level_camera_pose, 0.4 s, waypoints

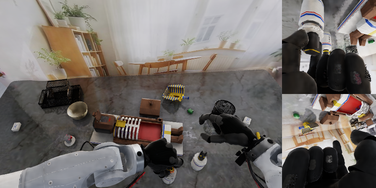R 205 517 291, -85 51 15, -12 10 -99, 33, tips -18 -129 217, -4 -164 201, -6 -114 116, 1 -118 100, 4 -112 83. L 94 611 186, 36 85 -40, 75 0 66, 21, tips -10 152 193, -3 172 185, -14 134 98, -5 130 90, 3 129 80. Camera 711, -1 75 66, 100 2 0
R551629323415551515488510401033t500500500i500500500m500500500r500500500l500500500 L523653296536585460575500566021t500500500i500500500m500500500r500500500l500500500

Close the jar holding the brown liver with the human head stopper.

R551629323415551515488510401036 L523655296535585460575500566000
